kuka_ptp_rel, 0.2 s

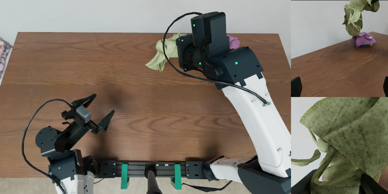R joints 25 91 102 -54 5 93, 401 -86 342, 69 21 -69, -65 -24 -72, 44. L joints 19 23 15 4 60 3, 226 179 253, 77 -64 -4, -64 -77 0, 92. Camera 65 34 792, 34 -1 -94, 1 -100 1

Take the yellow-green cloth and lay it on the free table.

R: PTP_REL {A1 0.01, A2 -0.08, A3 -0.11, A4 0.02, A5 0.00, A6 0.01}
R: GRIP(0.0)
L: PTP_REL {A1 0.04, A2 0.33, A3 0.12, A4 0.02, A5 0.24, A6 0.04}
